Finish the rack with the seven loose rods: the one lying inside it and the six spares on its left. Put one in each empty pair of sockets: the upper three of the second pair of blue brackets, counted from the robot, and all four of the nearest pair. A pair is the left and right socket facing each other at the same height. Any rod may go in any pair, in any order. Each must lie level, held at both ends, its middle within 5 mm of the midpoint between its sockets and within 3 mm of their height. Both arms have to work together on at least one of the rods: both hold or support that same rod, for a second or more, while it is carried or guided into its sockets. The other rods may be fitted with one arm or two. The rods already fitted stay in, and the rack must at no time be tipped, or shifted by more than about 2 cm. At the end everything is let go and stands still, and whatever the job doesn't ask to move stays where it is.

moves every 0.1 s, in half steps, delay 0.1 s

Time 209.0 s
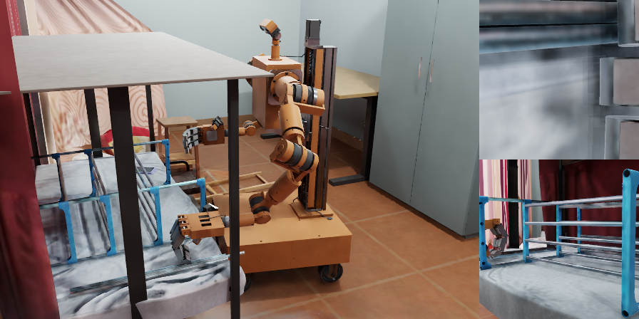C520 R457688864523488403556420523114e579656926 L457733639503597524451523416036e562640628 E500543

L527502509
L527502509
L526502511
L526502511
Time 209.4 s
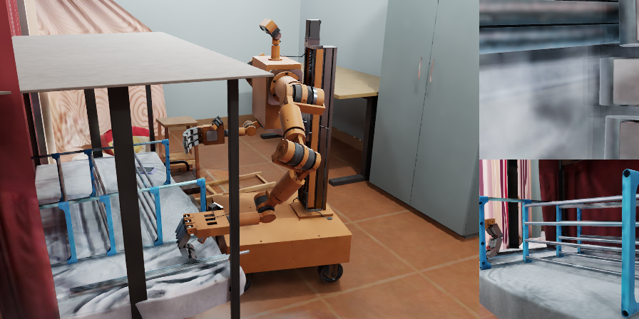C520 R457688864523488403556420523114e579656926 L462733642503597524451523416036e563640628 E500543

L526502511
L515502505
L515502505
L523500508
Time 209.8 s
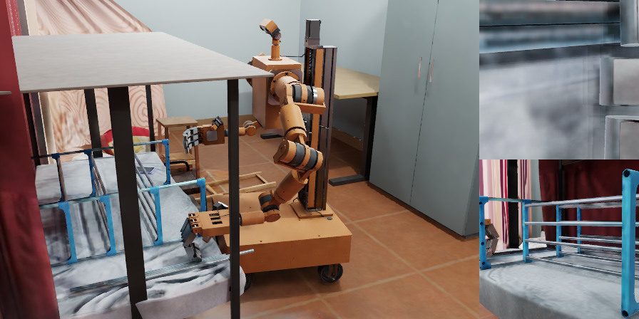C520 R457688864523488403556420523114e579656926 L466733644503597525451523416036e565639627 E500543

L526500511
L526502511
L526502511
L527502509
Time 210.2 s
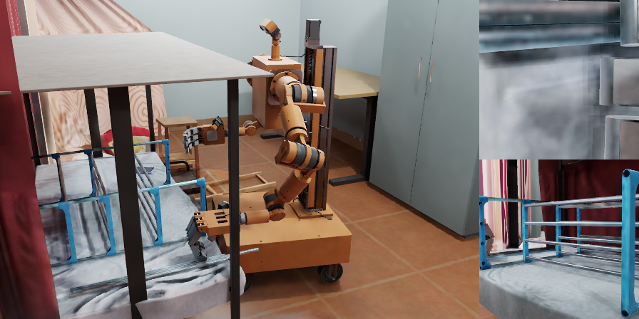C520 R457688864523488403556420523114e579656926 L472733646503597524451523416036e567638627 E500543

L523502508
L515502507
L515502507
L517502507
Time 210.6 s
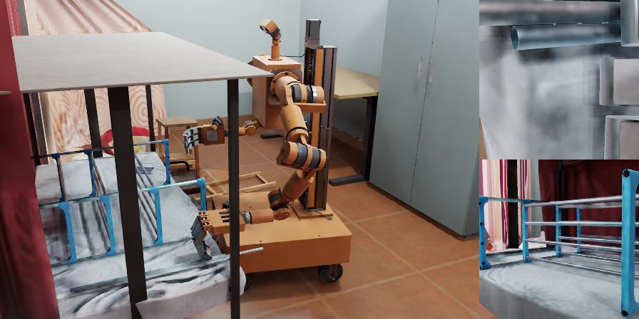C520 R457688864523488403556420523114e579656926 L476734648503597524451523416036e568638627 E500543

L517500505
L515500505
L513502505
L511502504
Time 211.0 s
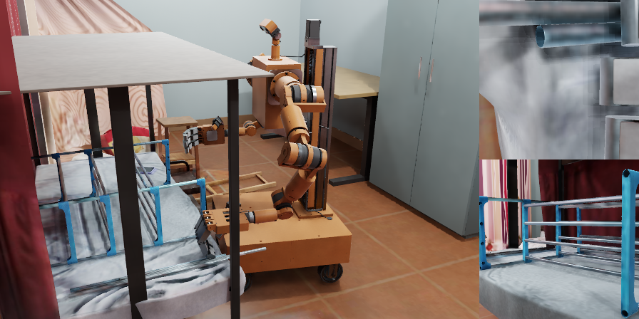C520 R457688864523488403556420523114e579656926 L479733649503597525451523416036e569637627 E500543

L511502504
L511502504
L509502504
L508500503
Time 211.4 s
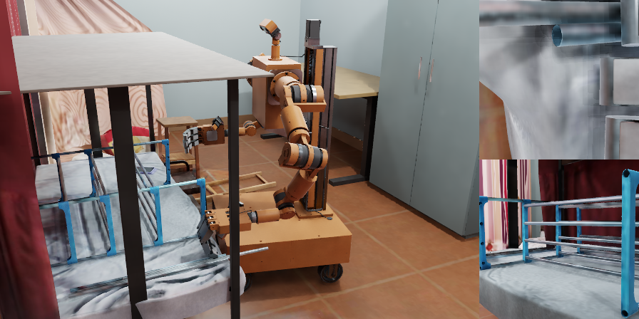C520 R457688864523488403556420523114e579656926 L481734650503597525451523416036e570637627 E500543

L508500503
L506500503
L506502503
L506502501
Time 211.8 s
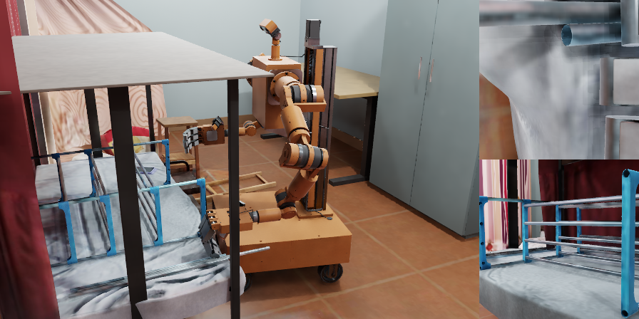C520 R457688864523488403556420523114e579656926 L483734650503597525451523416036e570637627 E500543

L506500501
L506500501
L504502501
L504502503
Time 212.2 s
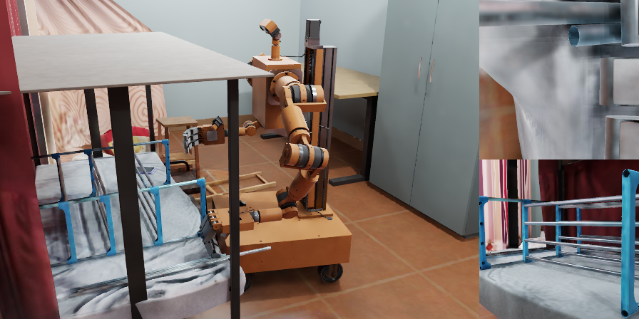C520 R457688864523488403556420523114e579656926 L484734651503597525451523416036e570637627 E500543

L506500503
L506500501
L504502501
L504502503
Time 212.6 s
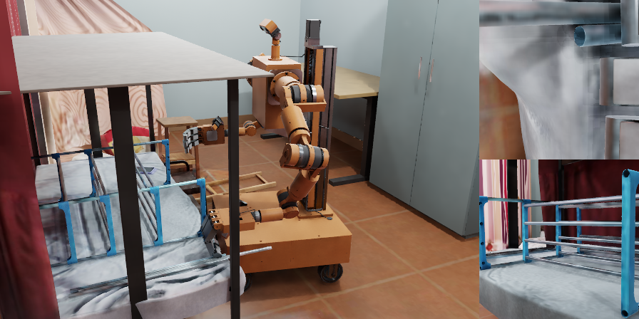C520 R457688864523488403556420523114e579656926 L485734651503597525451523416036e571637627 E500543

L506500503
L504500501
hold
hold
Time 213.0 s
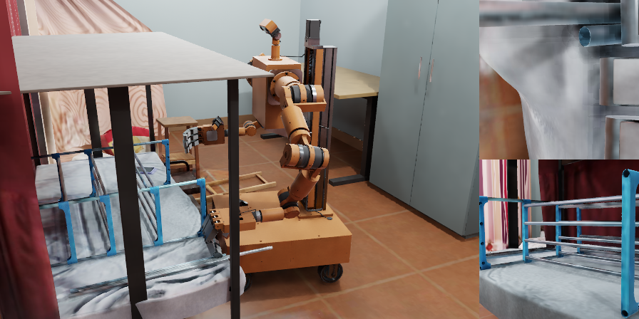C520 R457688864523488403556420523114e579656926 L485734651503597525451523416036e571637627 E500543

hold
hold
hold
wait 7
L500476500
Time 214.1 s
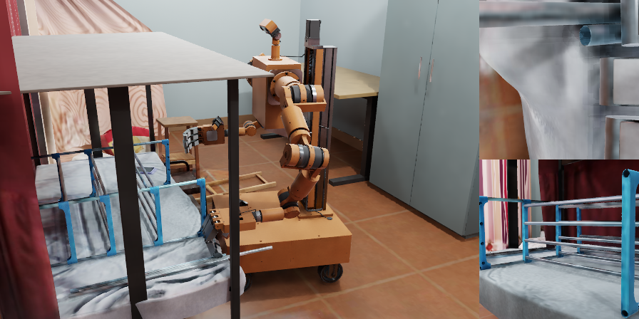C520 R457688864523488403556420523114e579656926 L485734652503597525451523416036e571637627 E500543

L498452500
L487468494
L478490486
L476498485
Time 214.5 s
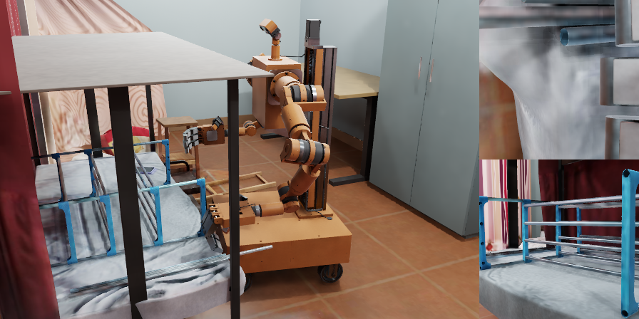C520 R457688864523488403556420523114e579656926 L484728651504597525451524416036e571632625 E500543

L476498487
L474496487
L478496488
L480498488
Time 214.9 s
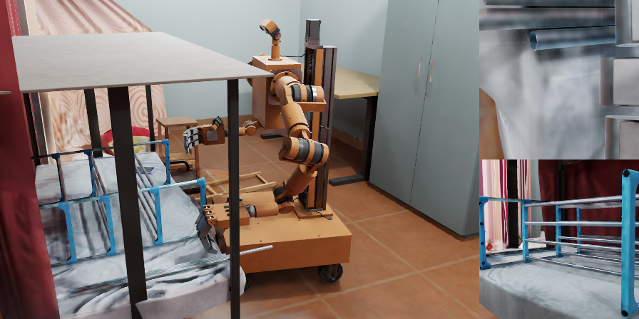C520 R457688864523488403556420523114e579656926 L479728649504597525451524416036e569632624 E500543

L476498485
L476496487
L478496488
L480496488
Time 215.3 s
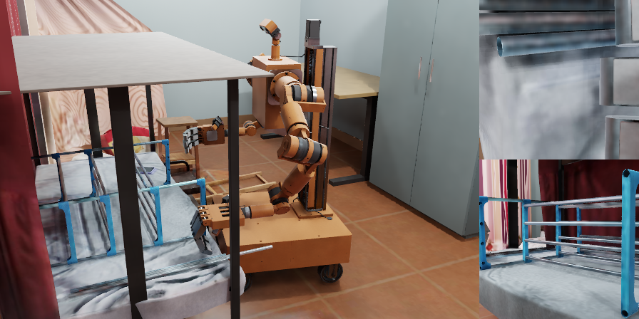C520 R457688864523488403556420523114e579656926 L475727646504597525451524416036e568632624 E500543

L481498490
L485498491
L485498491
L487498494
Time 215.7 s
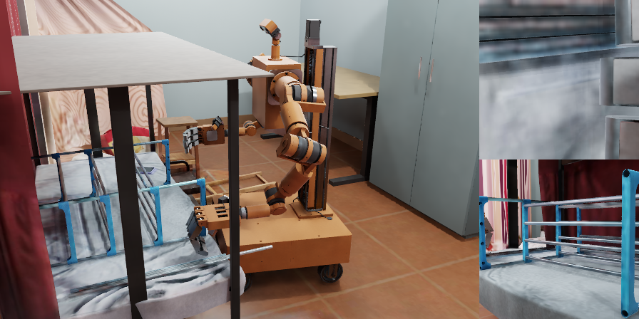C520 R457688864523488403556420523114e579656926 L471727644504597525451524416036e567632624 E500543

L487498494
L489500494
L489498494
L491498496
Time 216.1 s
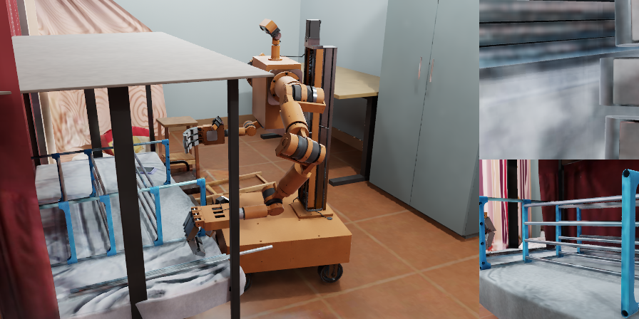C520 R457688864523488403556420523114e579656926 L469726642504597525451524416036e566632624 E500543

L491498496
L493500495
L492500497
L492498497
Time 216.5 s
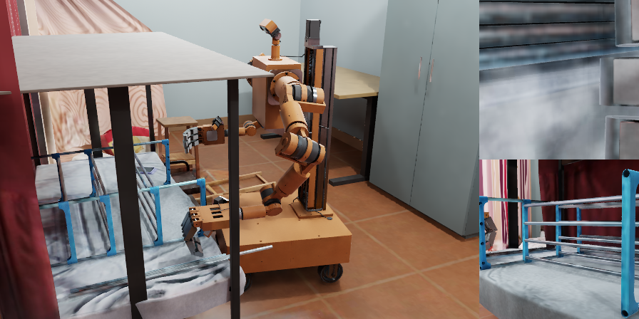C520 R457688864523488403556420523114e579656926 L467726641504597525451523416036e566632624 E500543

L494498497
L496500497
L494500497
L494498497
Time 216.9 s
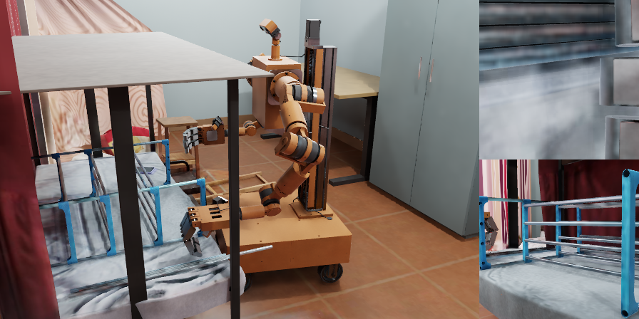C520 R457688864523488403556420523114e579656926 L466726641504597525451523416036e566632624 E500543

L496498497
L496500497
L494500497
L494498497
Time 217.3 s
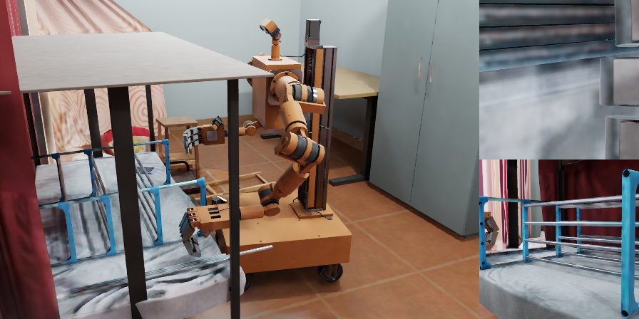C520 R457688864523488403556420523114e579656926 L465726640504597525451523416036e565632624 E500543

L494498499
L494500497
L494500497
hold
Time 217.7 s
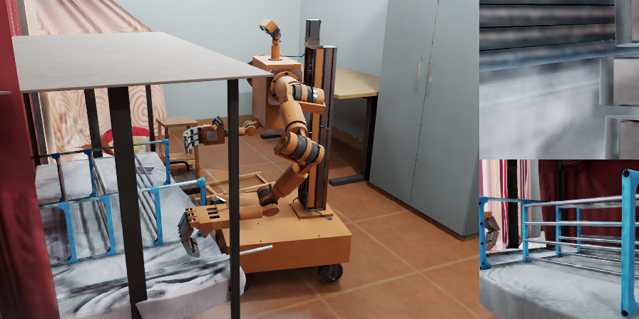C520 R457688864523488403556420523114e579656926 L464726640504597525451523416036e565632624 E500543

hold
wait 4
L498502502
L497504504
L499504504
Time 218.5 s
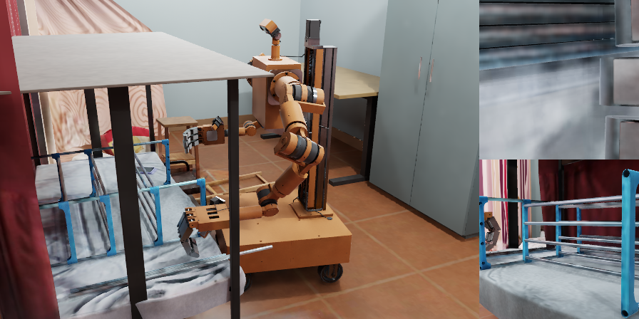C520 R457688864523488403556420523114e579656926 L464726640504597525451524416036e565632624 E500543

L499504504
L497502504
L497504504
L499504504
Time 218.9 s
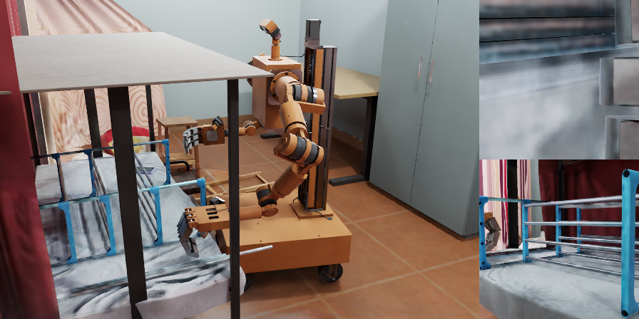C520 R457688864523488403556420523114e579656926 L463727641504597525451524416036e565633624 E500543

L499504504
L497504504
L499504504
L499504504
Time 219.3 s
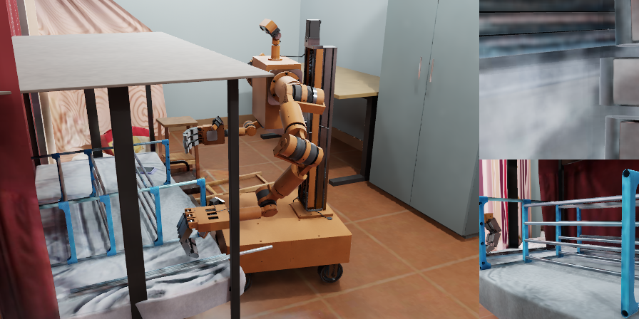C520 R457688864523488403556420523114e579656926 L463727641504597525451524416036e564634625 E500543

L499504504
L500504502
L498502502
L497502504
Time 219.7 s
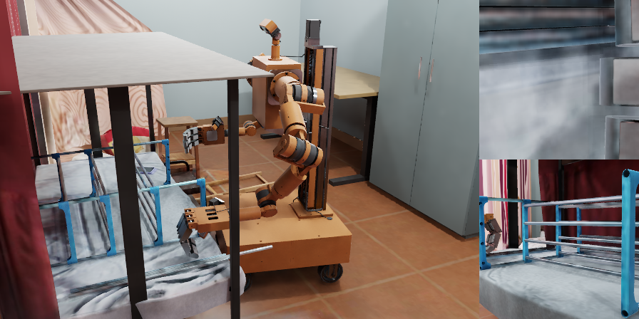C520 R457688864523488403556420523114e579656926 L463728642504597525451524416036e564634625 E500543

L500504502
L500504500
L500504500
L500506500
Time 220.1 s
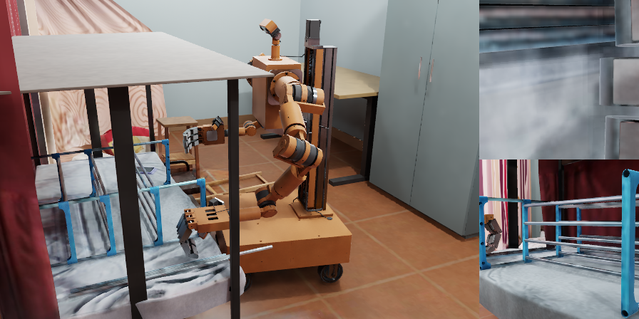C520 R457688864523488403556420523114e579656926 L463728642504597525451524416036e564635625 E500543

L500506500
L500506502
L500504500
L500504500
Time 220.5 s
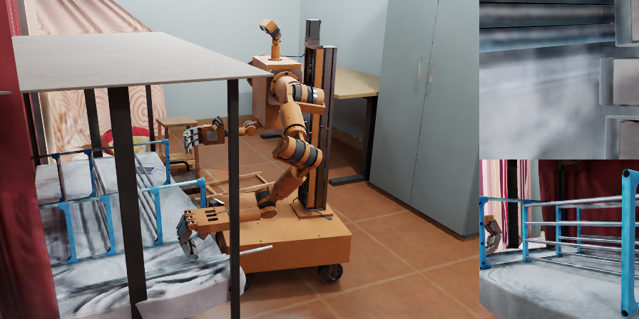C520 R457688864523488403556420523114e579656926 L463730642504597525451524416036e564636626 E500543

L500506500
L500506502
L500506500
L500504500
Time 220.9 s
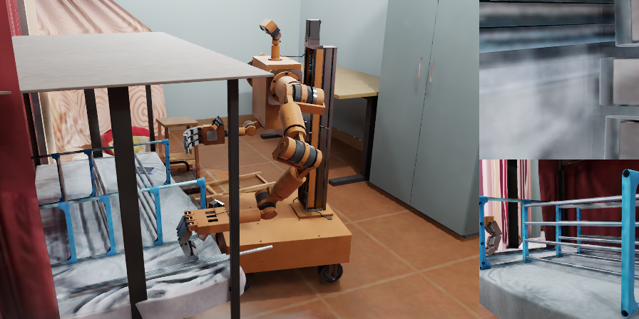C520 R457688864523488403556420523114e579656926 L463731642504597525451524416036e564637626 E500543

L500504500
L500506500
L498506500
L498506500
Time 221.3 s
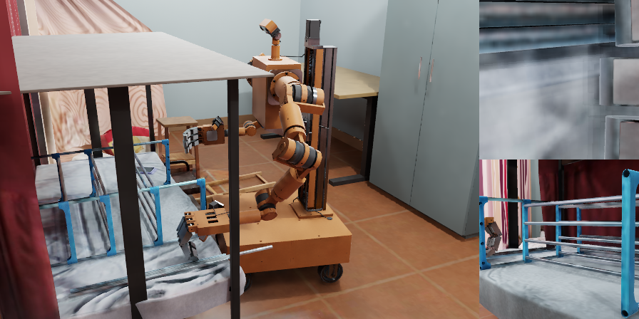C520 R457688864523488403556420523114e579656926 L463732642504597525451524416036e564638627 E500543

L500506502
L500504502
L500504500
L500506500
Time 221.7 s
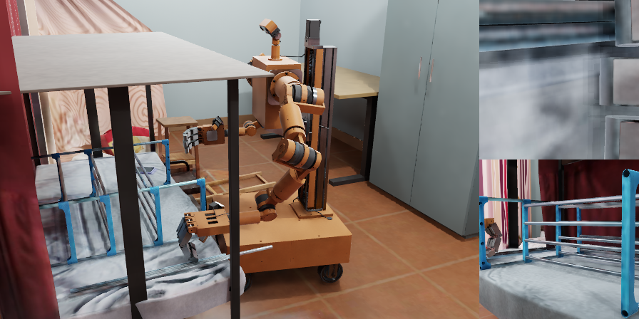C520 R457688864523488403556420523114e579656926 L462732642504597525451523416036e563638627 E500543

L500506500
L500506500
L500500500
L500500500
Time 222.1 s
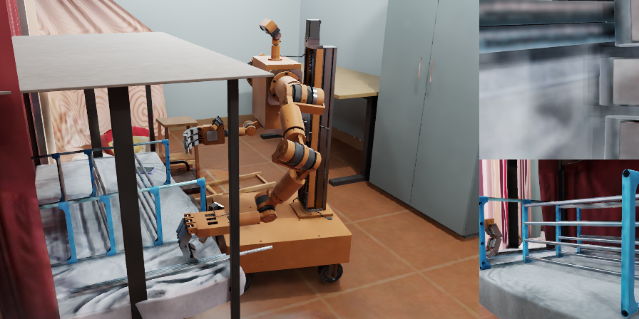C520 R457688864523488403556420523114e579656926 L462733642504597524451523416036e563639628 E500543

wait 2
L511502506
L523504510
L526504511
L526504511
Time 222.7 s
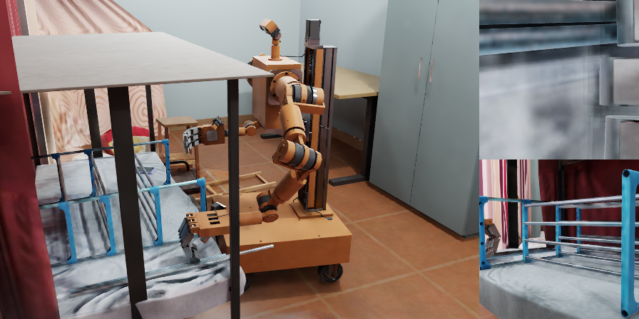C520 R457688864523488403556420523114e579656926 L465733643503597524451523416036e564639628 E500543

L524504511
L523504510
L521504510
L515504507
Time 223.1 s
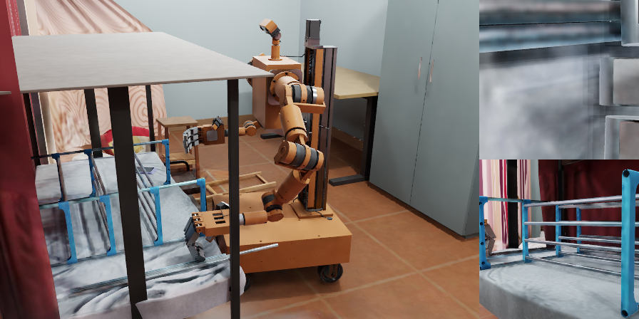C520 R458688864523488403556420523114e579656926 L470734645503597524451523416036e566639628 E500543

L513502504
L515502505
L515502507
L513502506
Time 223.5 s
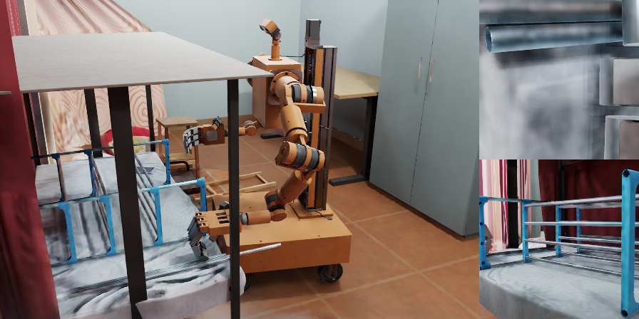C520 R458688864523488403556420523114e579656926 L473734647503597524451523416036e567639628 E500543

L513502504
L511502504
L511502504
L509502504
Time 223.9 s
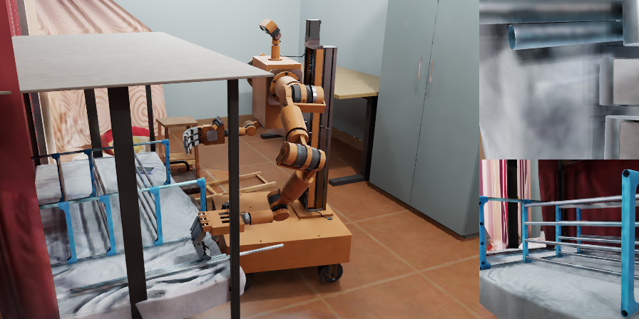C520 R458688864523488403556420523114e579656926 L475734648503597524451523416036e568639628 E500543

L508502503
L508502503
L508502503
L508502503
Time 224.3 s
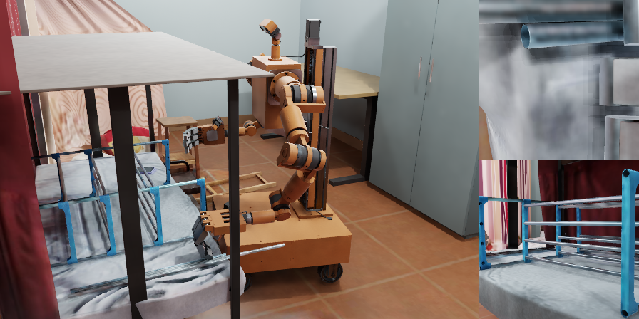C520 R458688864523488403556420523114e579656926 L477734648503597524451523416036e568639628 E500543

L506502503
L506500503
L506500503
L506502503
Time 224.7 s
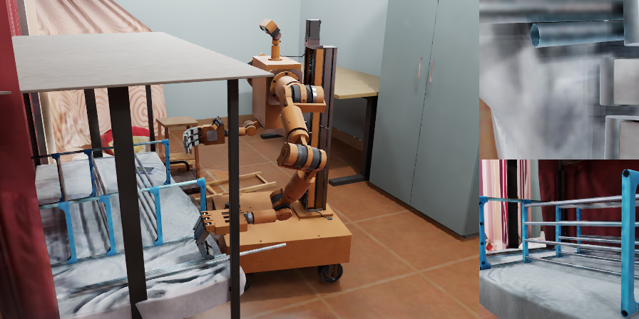C520 R458688864523488403556420523114e579656926 L478734649503597524451523416036e568639628 E500543

L506502501
L504502501
L504502503
L506500503
